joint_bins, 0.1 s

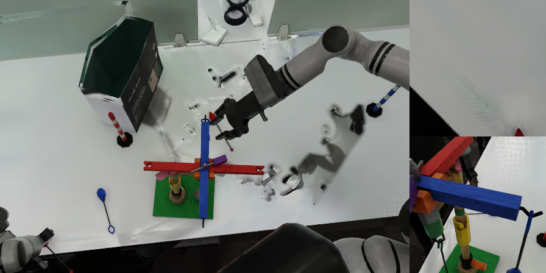R joints 34 65 -126 -71 130 59 -84, 378 -166 209, 17 71 -68, 97 -23 1, 34. L joints -48 -84 149 47 -78 -44 -38, 435 342 17, 25 6 -97, 25 -97 0, 30. Camera 124 49 1017, 30 -20 -93, -57 -82 0

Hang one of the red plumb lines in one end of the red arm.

128 128 128 128 128 128 128 138 128 128 128 128 128 128 128 0
